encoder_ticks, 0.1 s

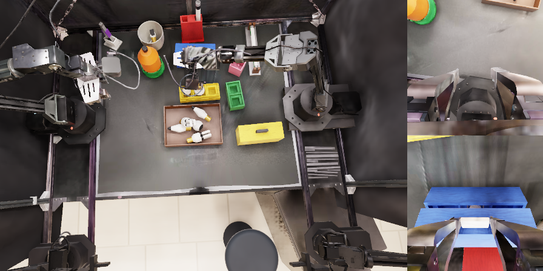R joints -14 30 -9 -26 68 -89, 209 -12 91, 39 -4 -92, 8 100 -1, 36. L joints 7 -39 32 2 87 -5, 33 281 254, 3 -15 -99, -99 -15 0, 42. Camera -287 -21 1020, 19 -1 -98, -6 -100 0
1894,2388,1941,1755,2826,1033,36,2125,1607,2413,2069,3036,1995,42

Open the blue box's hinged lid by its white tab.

1864,2374,1892,1805,2856,972,34,2125,1607,2413,2069,3036,1995,42
